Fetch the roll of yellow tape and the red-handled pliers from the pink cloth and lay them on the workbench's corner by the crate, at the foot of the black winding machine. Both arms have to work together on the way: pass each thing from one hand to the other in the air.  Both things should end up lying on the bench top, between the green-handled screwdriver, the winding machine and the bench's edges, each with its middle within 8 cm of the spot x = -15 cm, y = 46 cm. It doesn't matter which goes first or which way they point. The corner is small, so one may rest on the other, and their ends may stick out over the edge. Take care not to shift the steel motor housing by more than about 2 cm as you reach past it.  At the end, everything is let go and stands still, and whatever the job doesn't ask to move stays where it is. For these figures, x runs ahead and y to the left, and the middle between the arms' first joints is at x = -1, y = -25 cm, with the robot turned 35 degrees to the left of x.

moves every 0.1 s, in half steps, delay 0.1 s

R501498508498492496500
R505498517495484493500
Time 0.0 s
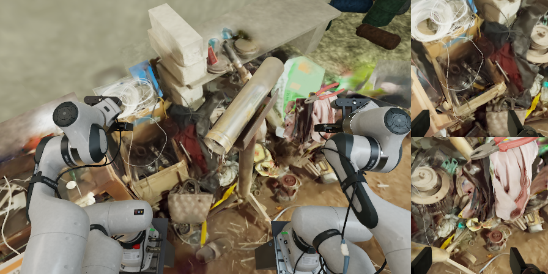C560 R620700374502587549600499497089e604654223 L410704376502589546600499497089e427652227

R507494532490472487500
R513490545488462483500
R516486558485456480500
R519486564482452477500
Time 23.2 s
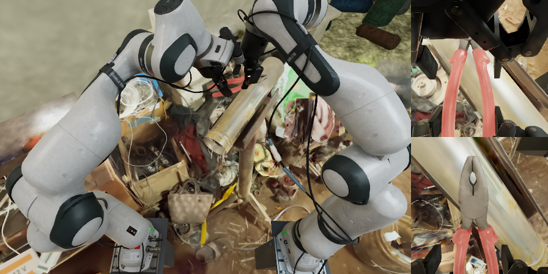C560 R526649388480597487533494406072e594628304 L517652383542590516533501406060e420626279

R495508489 L509478505
R495508489 L511480504
R495508489 L511484506
R496508491 L511488506
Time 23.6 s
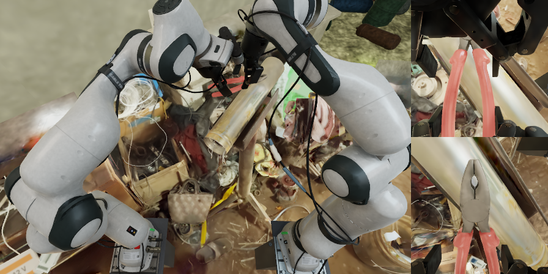C560 R526649388480597487533494406072e594628304 L516650382542589517533502406060e419626279

R499506494 L509494507
R500502496 L509496507
R510476502 L483508507500496500490
R518452507500498500500 L459516505500492500490
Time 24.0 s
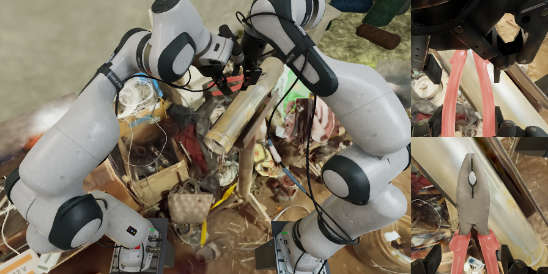C560 R525650387481597486533493406072e594628304 L516649383543589517533503406060e419626279

R535448516502488499500 L430528508499484503490
R548452525502480499500 L406540510499478503490
R554466536502472499500 L392546507500474504490
R538480532500478500500 L415538499502478504490
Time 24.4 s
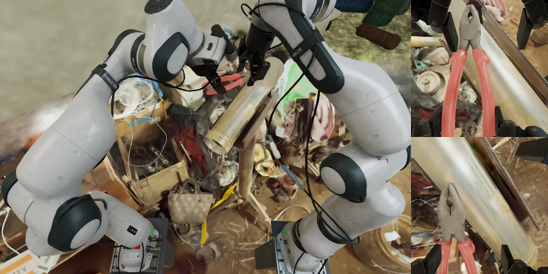C560 R531644387482597487538495408072e593628305 L510651385541589519538502407060e418626277

R536490533500476500500 L416542497500476504490
R537496530501472502500 L414546498500472504490
R546498531501468502500 L404552504500468504490
R541498526501474502500 L416546501500472504490
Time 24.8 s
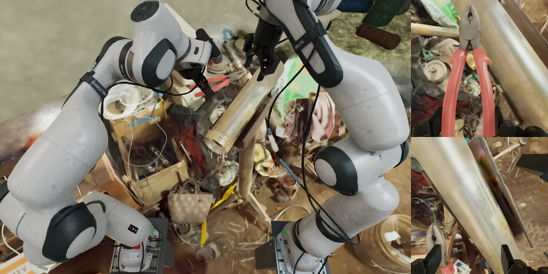C560 R538643391484598486549496413072e592629309 L499656387538590522546502411060e416627272

R544498527501472502500 L413550500500470504490
R548498525501470502500 L410552499500468504490
R554498529500466500500 L405558501499464507490
R546498526500472500500 L419550498500470504490
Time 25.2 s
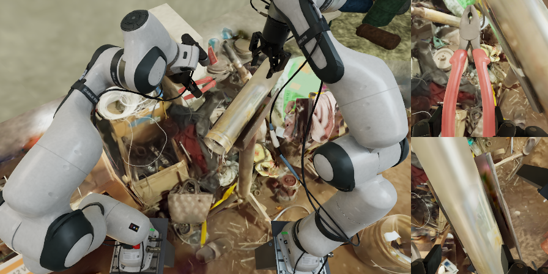C560 R545643394485598485560497420072e593630311 L488661389533591526557503418060e415628267

R547498528502472499500 L418552496498470505490
R548500530502470499500 L414556498499468507490
R555500531504466498500 L406562499499464507490
R549498527504472498500 L420552497501468506490
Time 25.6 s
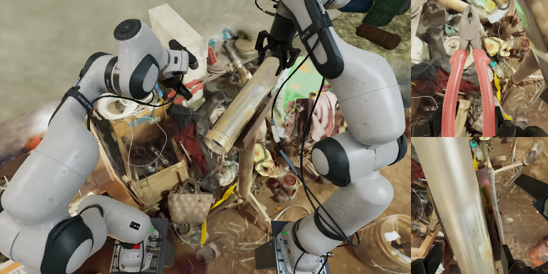C560 R551644397487598484571498430072e593631314 L477668391527592528567503426060e414629263

R551500528504472498500 L421556493499468507490
R556500528503470497500 L420560491499466507490
R561500531503468497500 L414566491499464509490
R551500528501474497500 L427558492499470509490
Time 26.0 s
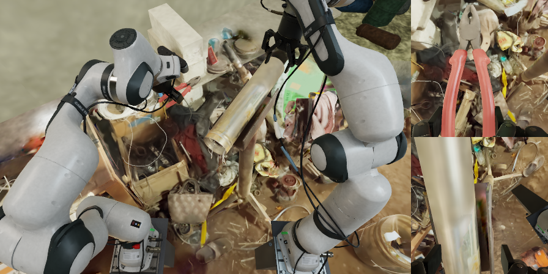C560 R559644400489598484580500440072e593632316 L467675393520593530576504436060e415630260

R551500528501472497500 L428562489499470509490
R554500529503470497500 L427566488500468511490
R561502531504466498500 L423574487498464512490
R550500526504472498500 L434562487500468511490
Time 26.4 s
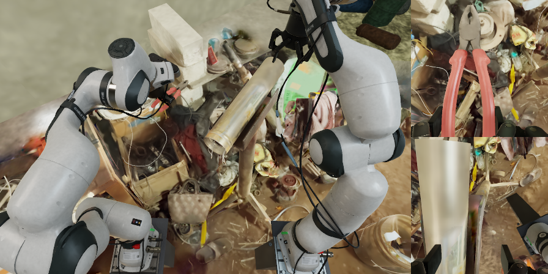C560 R566645403491598484588500452072e594633319 L457684393513595530584506446060e417631258

R553500527504472498500 L435566486500468511490
R555500527503470497500 L435570486499468513490
R562500528503468497500 L429578487500466515490
R552500526501474497500 L440566487501470513490
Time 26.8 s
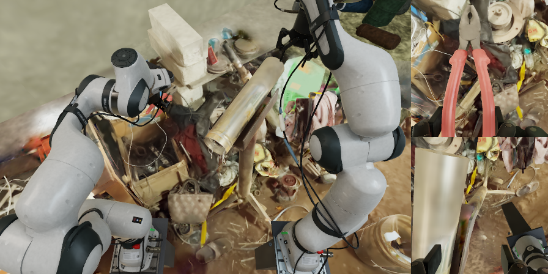C560 R573645406493599485593501465072e595634321 L449693394504596529590509458060e419631257

R553502527501472497500 L440570487501470513490
R556504528503470497500 L441574488502468514490
R559504531503466497500 L435584491501466517490
R550504526503472497500 L446570490500472515490
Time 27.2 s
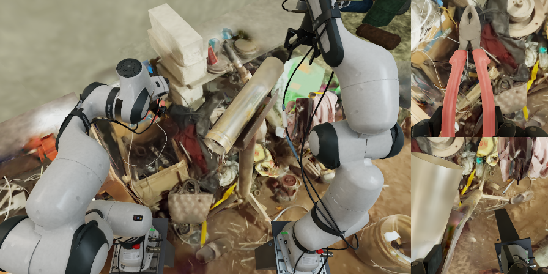C560 R581646409495599485597501478072e596635324 L442703393495596528595513470060e422631257

R549504529504472498500 L445574493502470514490
R551508528504470498500 L444578496503470516490
R555510533504468498500 L440586497503466518490
R548508532504474498500 L447572494502472514490
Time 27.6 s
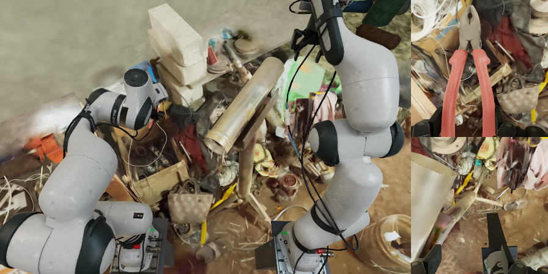C560 R588647412497599486600501492072e597636326 L435713394486595526597519483060e426630259

R548512536504472498500 L447574494504472514490
R548514540504470498500 L442574497506470515490
R551516543506466499500 L436582497507466517490
R543514538506472499500e508514523 L446570495506472513490
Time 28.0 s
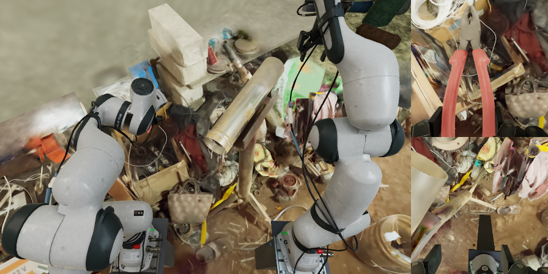C560 R594650414499599485600502505072e598637327 L429724394477594525597525496060e429629264

R544516538504472498500 L445572493506472513490
R544520536504470498500 L440572493507470512490
R550526540504466498500 L434578493508468514490
R541522535503472501500 L444566491507472512490
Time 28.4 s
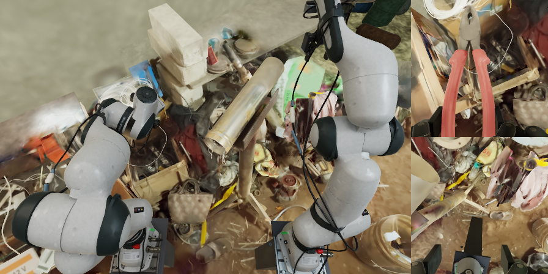C560 R600652418501599487598502519072e599638329 L422734395469592523595529509060e433628270

R542526532503472501500 L442566488509472511490
R543530534503470501500 L439568485511470511490
R546534537503468501500 L429572482511468511490
R537528530501472502500 L440562482510472509490
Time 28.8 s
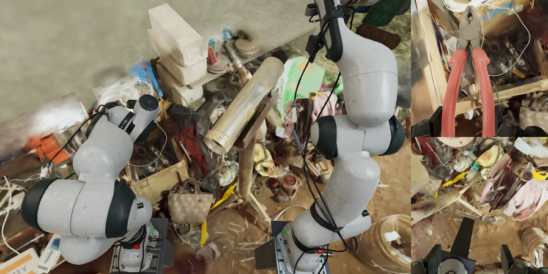C560 R605656422502599487594502533072e600638330 L415744395462590522592533523060e435627277

R538532532501472502500 L440562476509472507490
R538534534500470500500 L437562475511470506490
R540540537500466500500 L430568469513468505490
R534534533500472500500 L440556471511474504490
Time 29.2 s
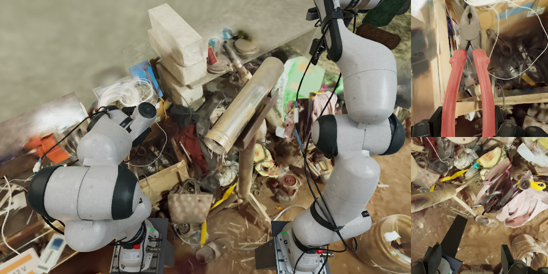C560 R610661426503599487589503546072e601639331 L406753394457588521587533537060e435626285

R532538534501472502495 L439558465510474502490
R533540536501470502495 L437556459512472502490
R535546537501468502500 L432560453514470503490
R530538530501472502500 L444550456510476502490
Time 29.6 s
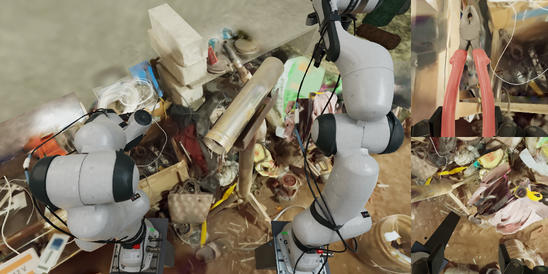C560 R614666430504599487582504557066e602640332 L397762391454587520581531549060e433626293

R529542531501472502500 L446550451511476500490
R528546534499470503500 L445550447510474498490
R529550538499466503500 L437552440513472499490
R525544533498472501500 L449544446510478498490
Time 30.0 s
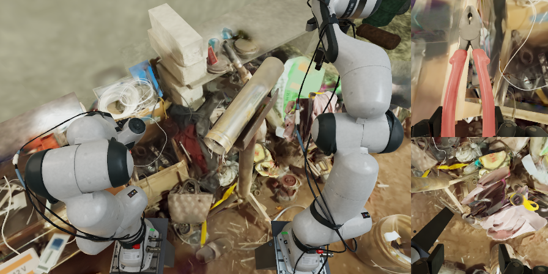C560 R617673433505599486573506568066e602641333 L388769386452586518575528560060e428626299

R526548535498472501500 L451542441509478496490
R526550537498470501500 L451542436511478495490
R528556540499466503500 L445542428511478495490
R526546535501472502500 L455536436508480494490
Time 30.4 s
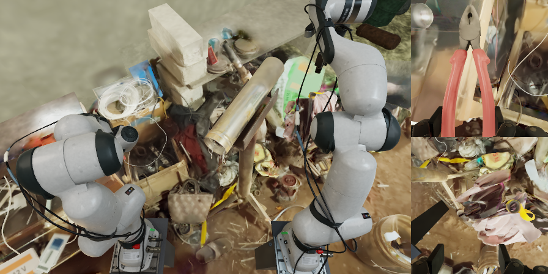C560 R620680437506599485563508577066e603643336 L380775380452586518569524569060e421627303

R526550535499472503495 L457536429508482492490
R524552535499470503495 L456534427509482492490
R525558537499468503500 L450534419509482492490
R523548534498474501500 L461528430508484492490
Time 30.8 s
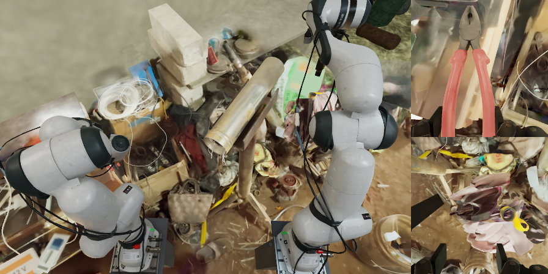C560 R623688441507598484551510585061e603645338 L372781372454587517564519575060e414627305

R524552535498472501500 L463528424508484492490
R525554537499470503500 L463526424508486492490
R528558540499466503500 L458526418508486492490
R526548535499474503500 L467520434506488493490
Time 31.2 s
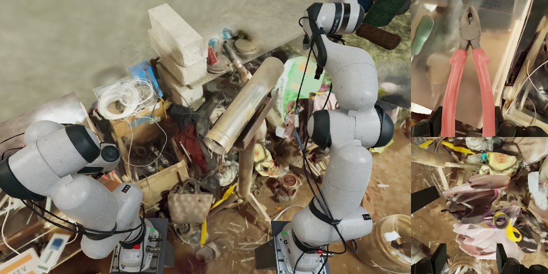C560 R625696445509598483539512591061e604647341 L365785362456588517559514579060e407628305

R526550535499472503500 L470518441506490493490
R524548535499472503500 L474516455506494493490
R524546535499472503500 L475514461506494493490
R523544534499474503500 L476512465504494494490
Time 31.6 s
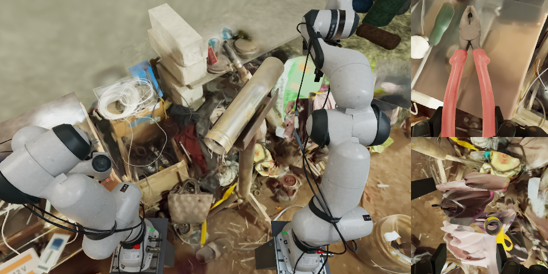C560 R628704448510598482526514595061e604650344 L359789353458589517556511582060e401629304

R519530529501482502500 L485508474503496497490
R518522527503484501495 L496502485
R515518526503486501495 L503498492
R515516524503486501500 L504494494
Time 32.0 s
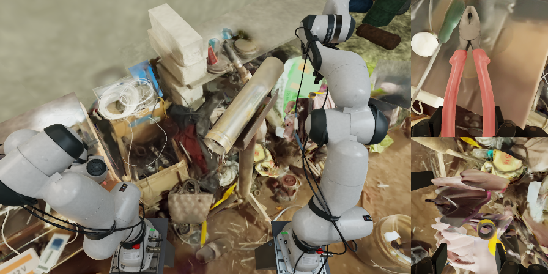C560 R629709450511598482518516597058e605652346 L356791350459590517555510583060e398630304

R515516524501488502500 L504494494
R515518524501488502500 L504492494
R515518526501488502500 L504494494
R515518526503488501500 L502492495
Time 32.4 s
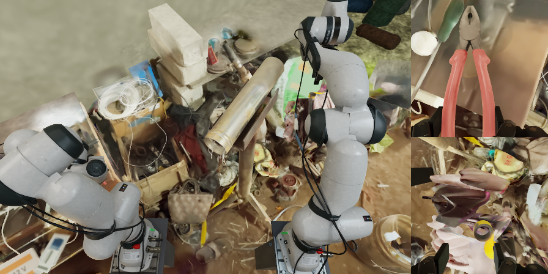C560 R630712451512598482513517598056e605653347 L357791350459590517555509583060e397630304

R515512524503490501500 L502492495
R513506520503494501500 L499492494
R512502519 L499492494
R510498519 L500494496
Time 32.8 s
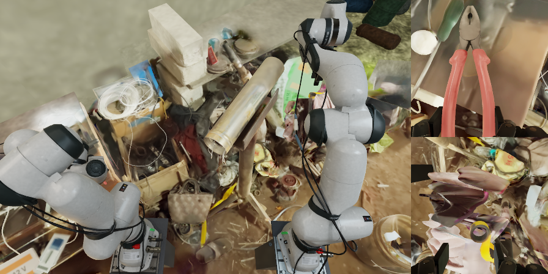C560 R630714452512598482510517598056e605654348 L357791350460590518555508583060e398630303

R510498518 L502496495
R510498518 L503498497
R508500514 L503500497
R506502508
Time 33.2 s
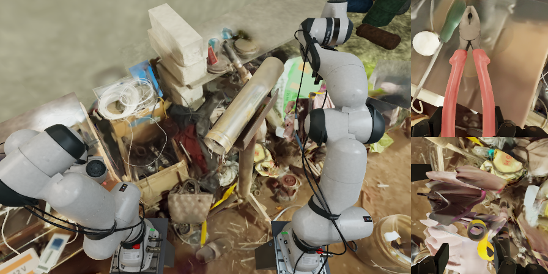C560 R631713454512598483509516598056e606655349 L357790349459589518555509583060e399630303

R502502504
hold
R497498499
R497498497
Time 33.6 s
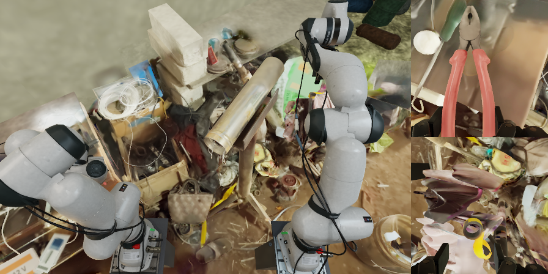C560 R632714455512598484508515598056e606656350 L357790349459589518555509583060e399630303

R498498494
R498498494
R498500494
R498500494
R498498496
hold
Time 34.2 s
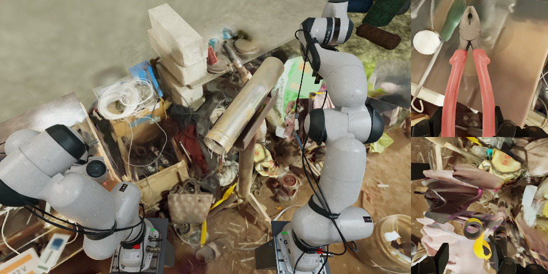C560 R632714455512598483508516598056e606656350 L357790349459589518555509583060e399630303

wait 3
R502522495 L495510493500502500490
R505546491500504500500 L492518486500504500490
R510574487503506501500 L492528482500506500490
R511592485503510501500 L493536479502506499490
R507580480503510501500 L497536482
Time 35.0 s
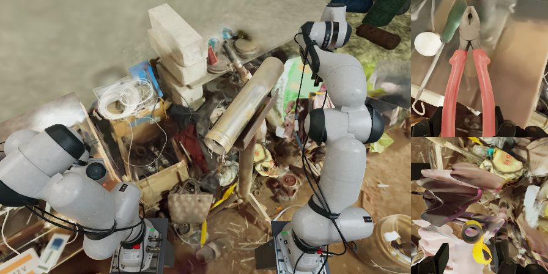C560 R633720455512598482508517598056e606656349 L356791348458589519557509582060e398630303

R505572476503510501500 L497540482501504497490
R503564477504508500500 L497542484
R498542481504508500500 L497536488
R496536480504508500500 L499534494
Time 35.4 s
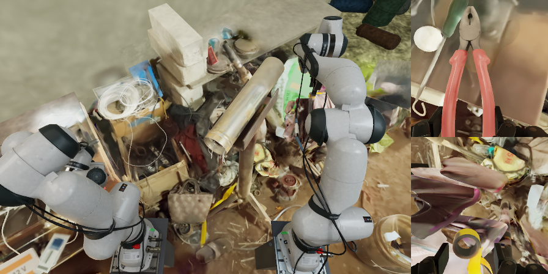C560 R635731453511598482510517598056e606655348 L355795345458588521558509581060e394632304

R498538479504506500500 L498534496
R500532480504506500500 L497528499e452518490
R500522485504506500500 L498522501e459516489
R499512487504506498500 L498516501
